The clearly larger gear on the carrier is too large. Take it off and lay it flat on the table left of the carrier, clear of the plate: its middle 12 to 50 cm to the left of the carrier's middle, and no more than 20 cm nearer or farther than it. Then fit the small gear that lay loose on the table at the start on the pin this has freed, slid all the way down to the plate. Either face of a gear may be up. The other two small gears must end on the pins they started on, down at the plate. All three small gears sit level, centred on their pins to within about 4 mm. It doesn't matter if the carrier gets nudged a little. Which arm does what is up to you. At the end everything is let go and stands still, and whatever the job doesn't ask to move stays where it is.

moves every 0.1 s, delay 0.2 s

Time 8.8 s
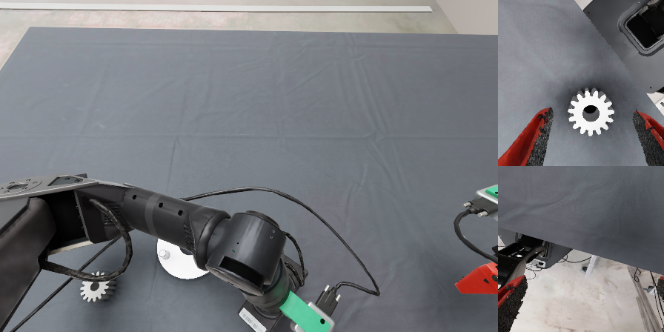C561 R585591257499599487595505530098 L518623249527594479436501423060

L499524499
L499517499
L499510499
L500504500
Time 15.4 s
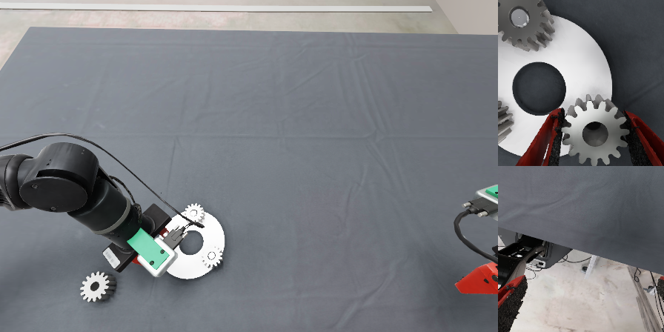C561 R585591257499599487595505530098 L463625270526594478437499422042

L500502500
L500505500
L500510500
L500514500
L501512499
L500508499
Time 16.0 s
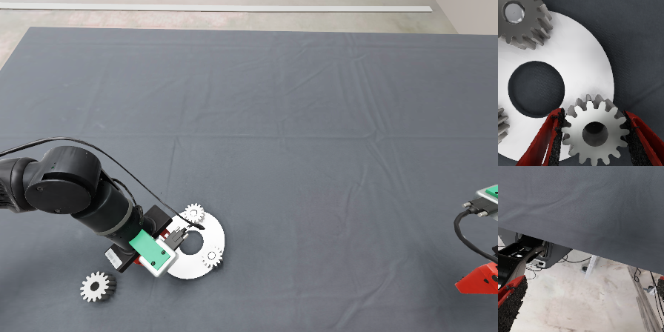C561 R585591257499599487595505530098 L463628270526594478437499422042

L500503500
hold
hold
hold
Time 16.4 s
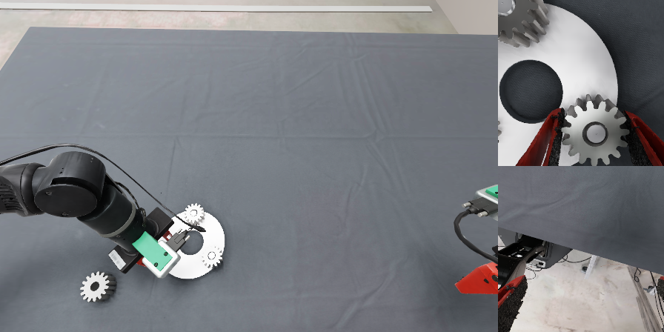C561 R585591257499599487595505530098 L463631270526594478437499422042

L500501500500500499514
L500501500500500500510
L500501500500500500508
hold
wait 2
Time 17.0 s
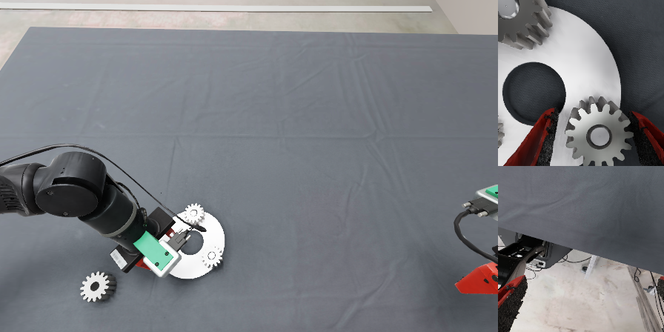C561 R585591257499599487595505530098 L464631271527594478437500422052

L499498499500500500510
L499496500500500500510
L500485500500500500506
L500476500
L499467501
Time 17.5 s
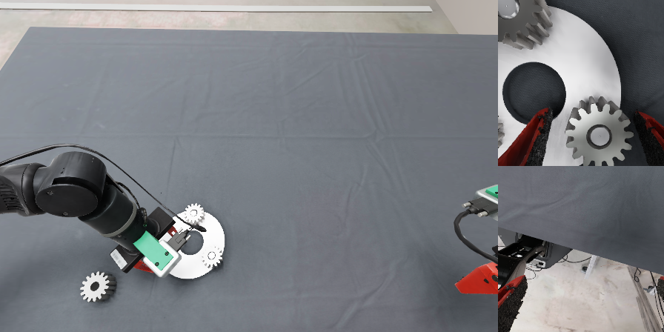C561 R585591257499599487595505530098 L464630271527594478437500422060

L498464501
L498466502
L499469502
L499480501
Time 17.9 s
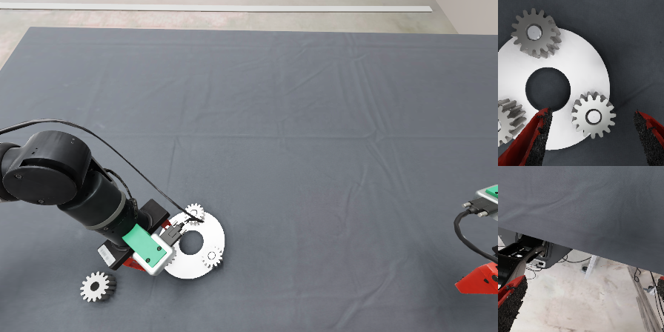C561 R585591257499599487595505530098 L464618270527594478437500423061

L499488501
L499495499
L499497499
L499499499
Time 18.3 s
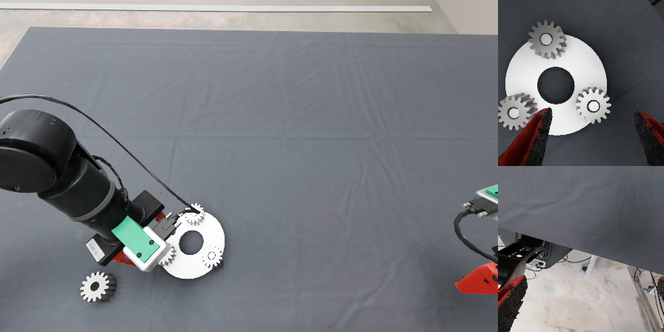C561 R585591257499599487595505530098 L464612271527594478437500423061

hold
hold
hold
hold
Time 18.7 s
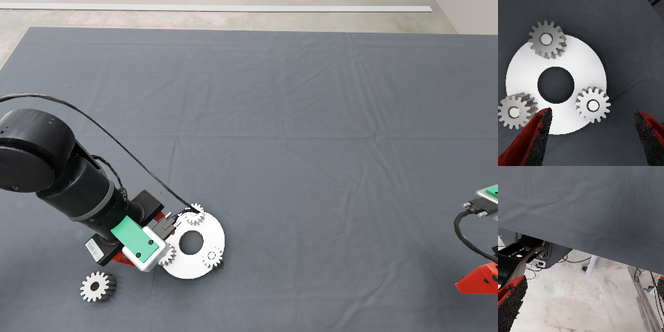C561 R585591257499599487595505530098 L464611271527594478437500423061

hold
hold
hold
hold
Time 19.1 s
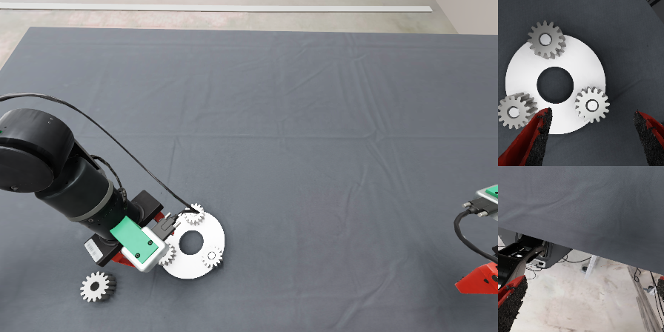C561 R585591257499599487595505530098 L464611271527594478437500423061

hold
hold
hold
hold
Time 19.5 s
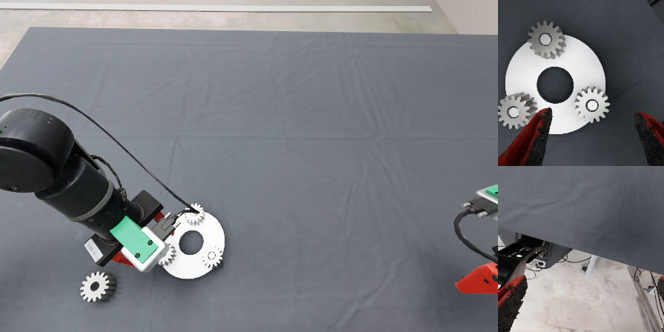C561 R585591257499599487595505530098 L464611271527594478437500423061

done
